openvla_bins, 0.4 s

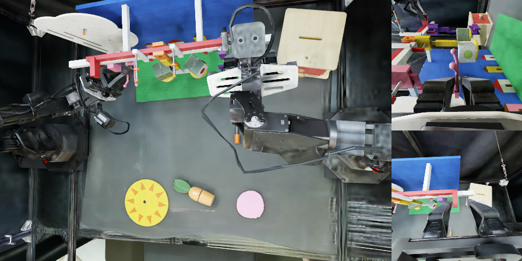R 105 -152 551, 11 -73 68, 97 -7 -23, 36. L -176 -164 757, 90 -40 -18, 23 6 97, 4. Camera 875, -23 -5 -97

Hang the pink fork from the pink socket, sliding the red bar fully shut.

128 128 128 128 128 127 0 128 128 128 128 128 128 0
